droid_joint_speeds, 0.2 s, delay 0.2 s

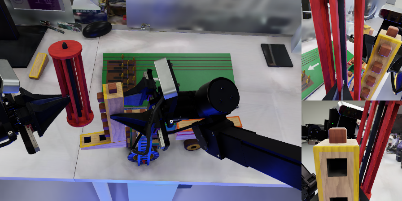R joints 33 103 61 71 -69 25, 258 63 296, -26 95 17, 96 27 0, 31. L joints -3 44 42 -4 49 -5, 259 158 306, 60 -79 -11, -77 -61 20, 4. Camera -1 -2 701, 57 1 -82, 8 -100 4

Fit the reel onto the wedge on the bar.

[0.00, 0.00, 0.00, 0.00, 0.00, 0.00, 1.00, -0.10, -0.25, -0.50, 0.47, -0.06, 0.08, 1.00]
